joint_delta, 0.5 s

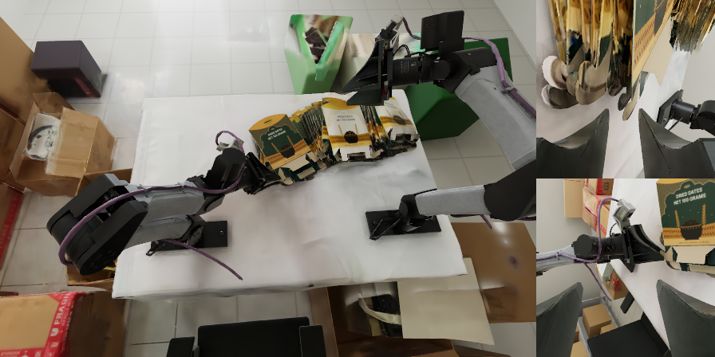R joints 10 73 70 -42 -56 32, 250 -113 288, 25 88 -40, 21 -45 -87, 70. L joints -48 61 5 25 8 -74, 145 66 52, 47 -72 -51, 12 -52 84, 27. Camera -176 132 776, 41 -7 -91, -8 -100 4

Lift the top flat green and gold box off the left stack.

R500500500500500500501 L496499529472490497473
